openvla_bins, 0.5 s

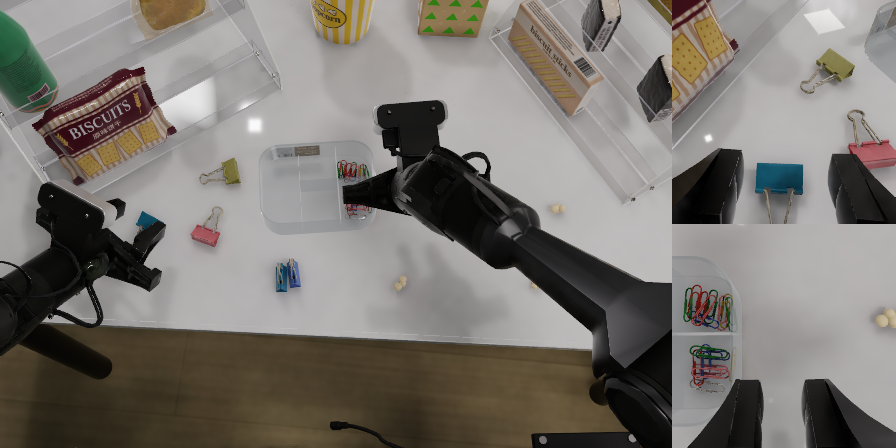R 84 -42 840, -4 -6 100, 100 -8 3, 18. L -244 -3 852, 41 -45 79, 86 48 -18, 42. Camera 850, 0 -36 -93

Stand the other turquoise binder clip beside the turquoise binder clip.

128 128 128 128 128 128 50 128 128 128 128 128 128 118
